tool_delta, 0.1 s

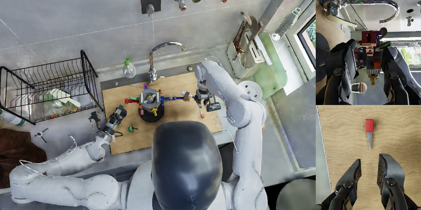R 229 1165 399, 5 93 -35, -97 -3 -23, 24. L -196 1059 342, 45 -1 89, 0 -100 -1, 33. Camera 1243, -1 95 32, 100 1 0

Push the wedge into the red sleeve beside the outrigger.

R501499501500500500501 L500500500500500500499
